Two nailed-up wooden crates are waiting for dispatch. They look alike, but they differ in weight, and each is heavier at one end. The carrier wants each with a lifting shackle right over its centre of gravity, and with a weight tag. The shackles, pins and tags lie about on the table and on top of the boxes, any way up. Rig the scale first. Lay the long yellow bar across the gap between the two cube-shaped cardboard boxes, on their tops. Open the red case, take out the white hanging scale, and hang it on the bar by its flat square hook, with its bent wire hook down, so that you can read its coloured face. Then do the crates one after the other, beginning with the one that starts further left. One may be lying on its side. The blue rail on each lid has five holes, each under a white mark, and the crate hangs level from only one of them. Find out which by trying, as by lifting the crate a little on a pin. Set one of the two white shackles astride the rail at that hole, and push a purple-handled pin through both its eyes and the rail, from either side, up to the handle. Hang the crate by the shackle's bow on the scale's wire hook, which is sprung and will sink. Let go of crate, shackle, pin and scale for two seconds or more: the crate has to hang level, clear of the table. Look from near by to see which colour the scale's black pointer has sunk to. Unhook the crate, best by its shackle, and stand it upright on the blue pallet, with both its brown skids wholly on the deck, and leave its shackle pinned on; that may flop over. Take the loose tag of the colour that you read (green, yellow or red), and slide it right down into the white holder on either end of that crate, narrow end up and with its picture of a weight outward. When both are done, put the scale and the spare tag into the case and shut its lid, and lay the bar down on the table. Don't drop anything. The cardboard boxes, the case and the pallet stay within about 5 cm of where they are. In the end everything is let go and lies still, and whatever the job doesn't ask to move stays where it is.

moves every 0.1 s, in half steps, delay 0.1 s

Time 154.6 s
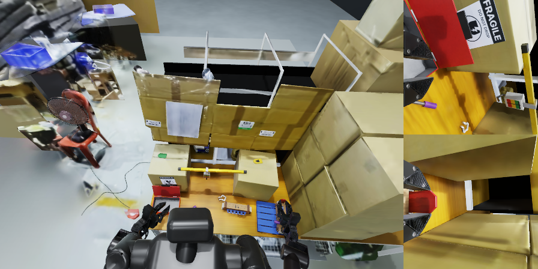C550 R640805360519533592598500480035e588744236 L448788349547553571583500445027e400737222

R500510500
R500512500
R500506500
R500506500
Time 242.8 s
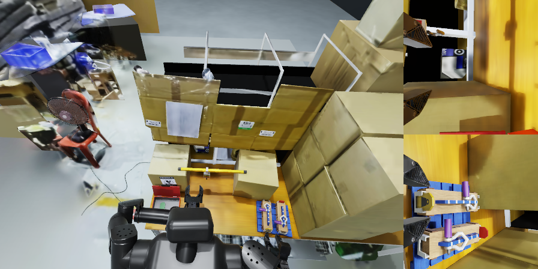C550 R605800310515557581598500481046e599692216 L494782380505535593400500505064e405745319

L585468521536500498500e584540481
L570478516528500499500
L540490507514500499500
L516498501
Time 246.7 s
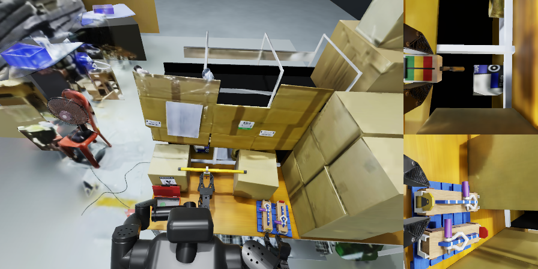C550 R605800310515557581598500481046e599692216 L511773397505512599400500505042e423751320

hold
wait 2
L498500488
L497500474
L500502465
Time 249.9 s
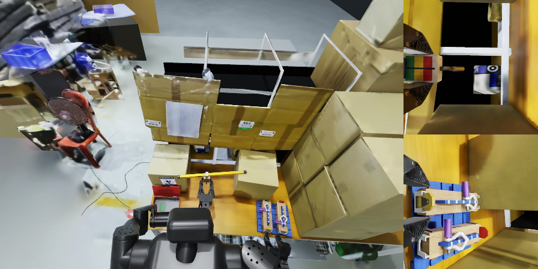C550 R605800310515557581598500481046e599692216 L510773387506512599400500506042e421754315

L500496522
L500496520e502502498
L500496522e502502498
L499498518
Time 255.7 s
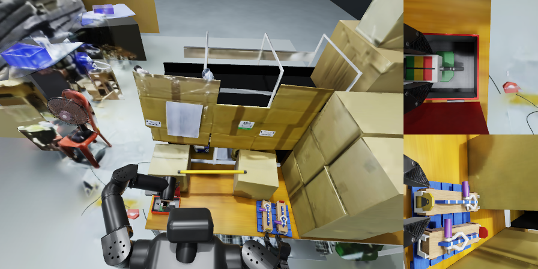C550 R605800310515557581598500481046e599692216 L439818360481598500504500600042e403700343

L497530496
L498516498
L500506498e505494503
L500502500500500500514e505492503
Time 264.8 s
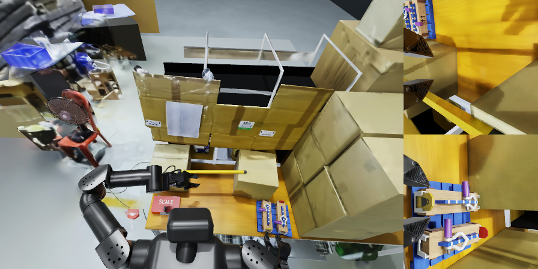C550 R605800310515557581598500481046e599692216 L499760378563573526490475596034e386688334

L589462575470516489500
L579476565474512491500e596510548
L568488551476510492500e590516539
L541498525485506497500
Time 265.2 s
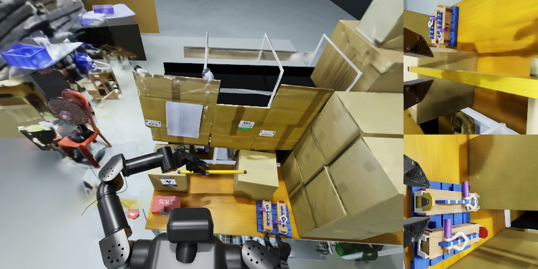C550 R605800310515557581598500481046e599692216 L514753391570572503499496600034e402687343

L518500509
L504498499
hold
hold
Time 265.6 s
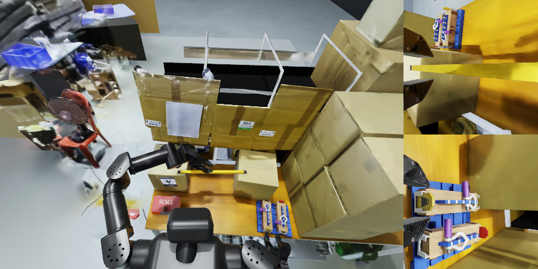C550 R605800310515557581598500481046e599692216 L518753393570571499501500600034e408688346

L514514501
L527528501
L528534497
L520532496
L514528499
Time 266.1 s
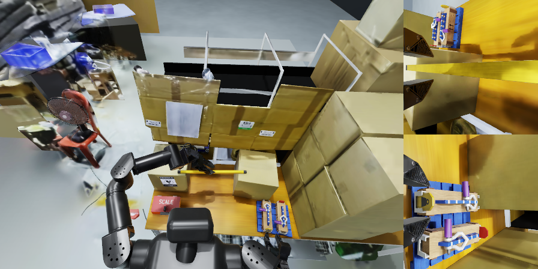C550 R605800310515557581598500481046e599692216 L522758393570571499501500600034e411691347

L512528500
L508518501
L504508499
L504500499500500498466
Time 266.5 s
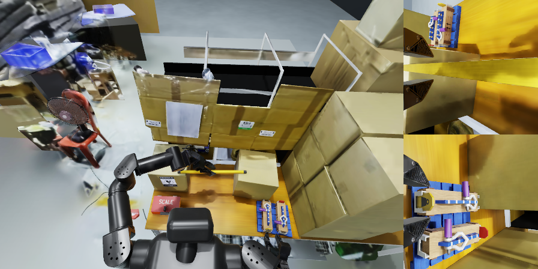C550 R605800310515557581598500481046e599692216 L523762393570571499501501600034e413693347

L504500499500500498466
L502500502500500500476
L502500500500500500485
L502500500500500500485
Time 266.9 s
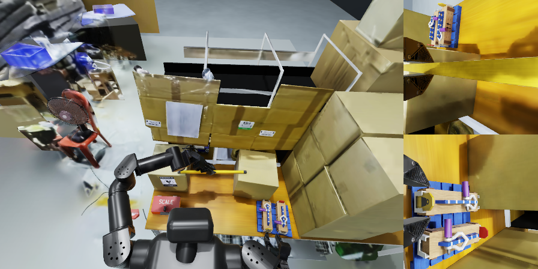C550 R605800310515557581598500481046e599692216 L523762393570571499501501600016e413693347

L502500500500500500485
L502474500
L502450500
L505454503
L505472505
L502492502
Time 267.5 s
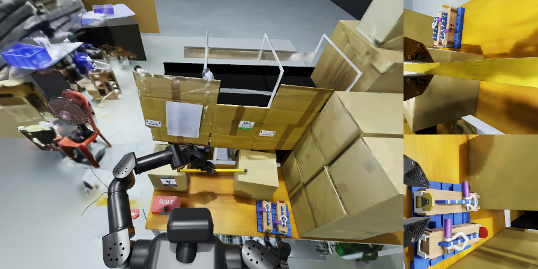C550 R605800310515557581598500481046e599692216 L523757393570572499501501600016e413690347

L502494502
L502494502
L502492502
L502492502
L502494502
L502494502
L502494502
L502494502
L502496500
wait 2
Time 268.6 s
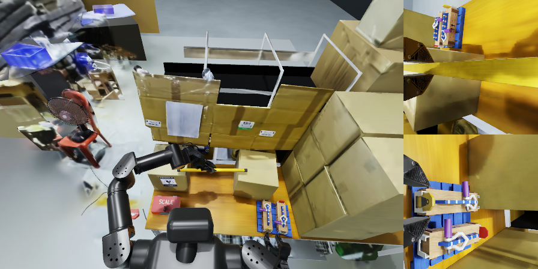C550 R605800310515557581598500481046e599692216 L523756393570571499501501600016e412690347

hold
L499490451500502498490
L499482403
L498508378498506500490
L500536386
L501580404
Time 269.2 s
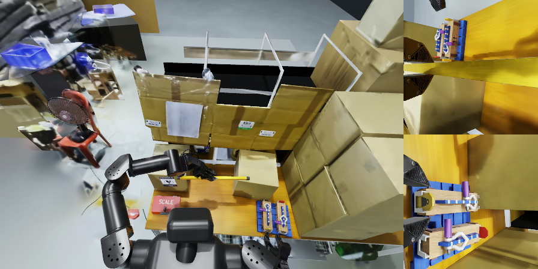C550 R605800310515557581598500481046e599692216 L524755376571571498502500600016e406690345

L503604418
L504624442
L506628454498500500490
L507634470
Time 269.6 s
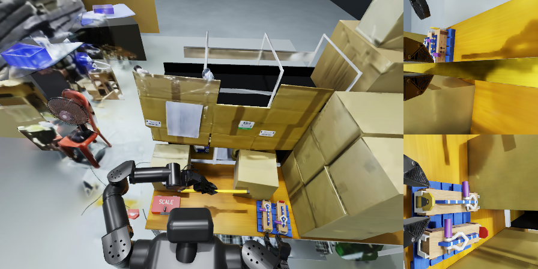C550 R605800310515557581598500481046e599692216 L525774364571571499503499600016e404701344

L508636478496498501490
L508634490e526584485
L507632493e531582482
L509612494
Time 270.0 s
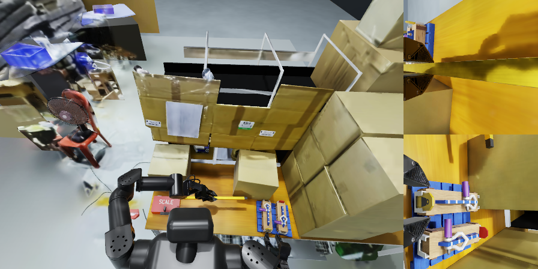C550 R605800310515557581598500481046e599692216 L526799363571571500501499600016e409714342

L507596495
L508576497
L503568493
L503558491
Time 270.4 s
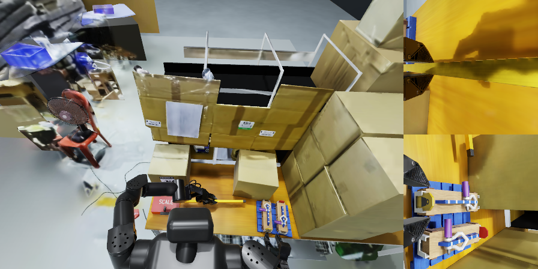C550 R605800310515557581598500481046e599692216 L527815364571571499501500600016e414724340

L502554489
L502540489
L502530489
L503516491
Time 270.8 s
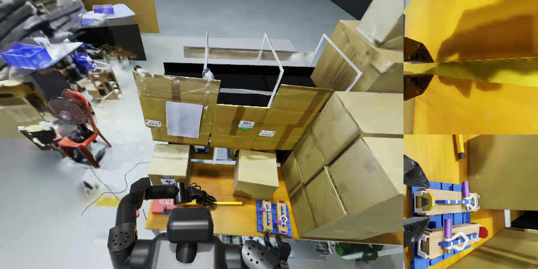C550 R605800310515557581598500481046e599692216 L527824364571571499501500600016e417729338

L503510491
L503504491500500500521
L503504491500500500521
L501504492500500500518
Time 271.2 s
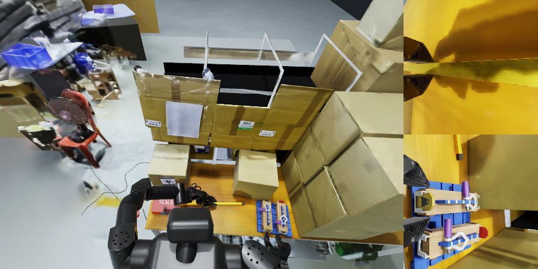C550 R605800310515557581598500481046e599692216 L528825364571571499501500600023e418729338

L499506494498500500507
L499506492
L497508492
L497508492
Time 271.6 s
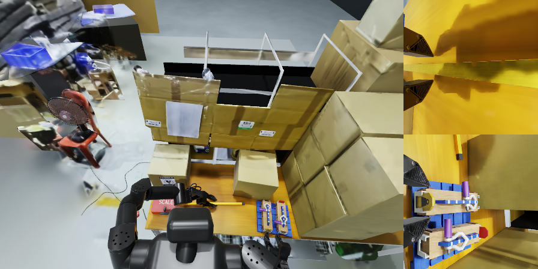C550 R605800310515557581598500481046e599692216 L528824364571570500501500600035e418729338

L497508492
L491488494
L484470493
L482432501
L481408506
L489434508
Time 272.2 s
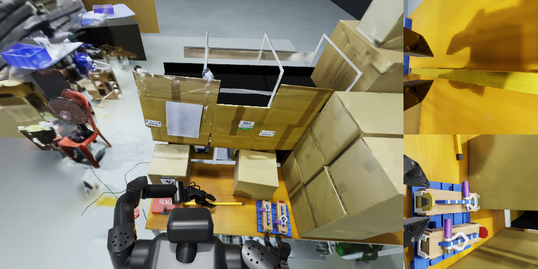C550 R605800310515557581598500481046e599692216 L526816362571571498501502600035e413725339

L493476507
L494504499
L496504499
L496504499
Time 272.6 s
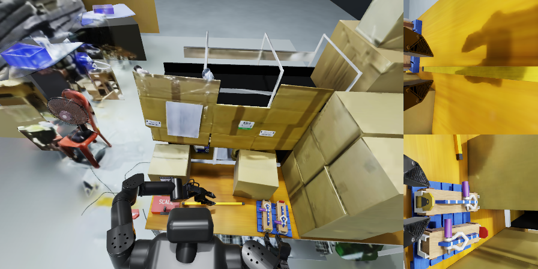C550 R605800310515557581598500481046e599692216 L525810363571570499501501600035e410721340

L496504499
L496506499
L497506496
L498504498
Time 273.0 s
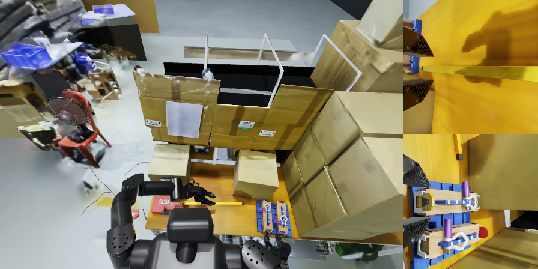C550 R605800310515557581598500481046e599692216 L525810363571570499501501600035e410721340

L498504498
L498504498
L498504498
L498504498
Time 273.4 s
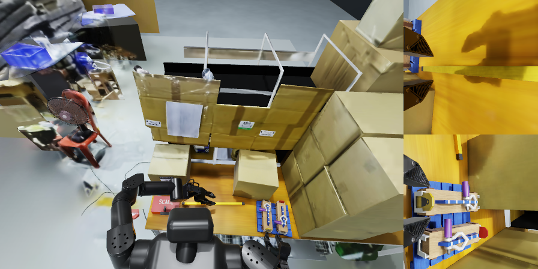C550 R605800310515557581598500481046e599692216 L525810363571570499501501600035e410721340

hold
hold
hold
hold
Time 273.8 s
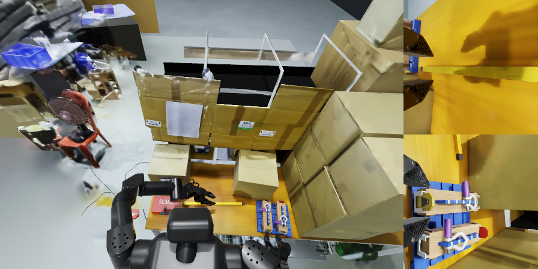C550 R605800310515557581598500481046e599692216 L525810363571571499501501600035e410721340

done
